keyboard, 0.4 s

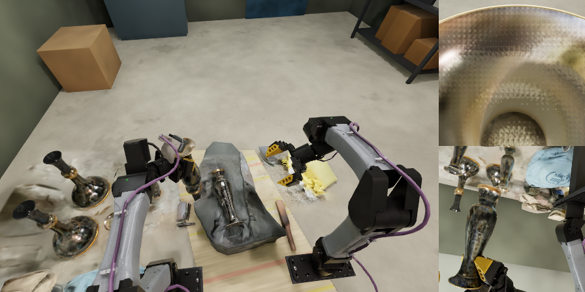R 173 583 378, -81 57 -12, 26 19 -95, 93. L -128 543 396, 54 48 69, 80 -5 -60, 45. Camera 1118, -2 77 64, 100 3 0

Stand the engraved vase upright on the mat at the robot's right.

R> a4 s1 k4 e2 j1 L> d78 r3 s27 k1 e19 x45
